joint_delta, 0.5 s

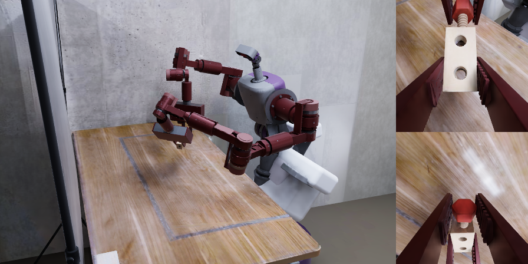R joints 31 97 7 -65 100 100 -154, 425 28 153, 0 0 -100, -74 68 0, 25. L joints -16 75 -16 -64 -128 94 77, 475 82 138, -47 -55 -69, -75 66 -1, 29. Camera 967 1679 804, -32 -88 -34, -94 34 0

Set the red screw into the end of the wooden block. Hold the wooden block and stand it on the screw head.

R497502498500496498502475 L500500500501500501500471
